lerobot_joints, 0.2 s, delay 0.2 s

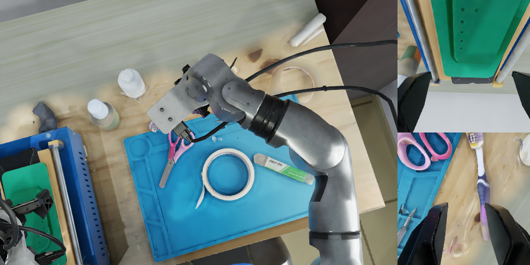R joints -101 -34 70 28 10 21 78, 357 -28 67, 10 19 -98, 89 42 18, 34. L joints -157 100 -123 14 1 -86 -73, 247 270 160, 41 2 -91, -5 100 -1, 79. Camera 165 8 760, 18 -5 -98, -29 -96 0
{"right_j1.pos": -100.7, "right_j2.pos": -34.2, "right_j3.pos": 70.1, "right_j4.pos": 27.8, "right_j5.pos": 10.0, "right_j6.pos": 20.7, "right_j7.pos": 78.4, "right_grip.pos": 42, "left_j1.pos": -156.7, "left_j2.pos": 99.5, "left_j3.pos": -122.7, "left_j4.pos": 13.7, "left_j5.pos": 1.2, "left_j6.pos": -86.3, "left_j7.pos": -72.9, "left_grip.pos": 97}

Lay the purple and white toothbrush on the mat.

{"right_j1.pos": -104.3, "right_j2.pos": -32.0, "right_j3.pos": 76.7, "right_j4.pos": 37.2, "right_j5.pos": 11.2, "right_j6.pos": 9.6, "right_j7.pos": 75.6, "right_grip.pos": 41, "left_j1.pos": -156.7, "left_j2.pos": 99.5, "left_j3.pos": -122.7, "left_j4.pos": 13.7, "left_j5.pos": 1.2, "left_j6.pos": -86.3, "left_j7.pos": -72.9, "left_grip.pos": 97}
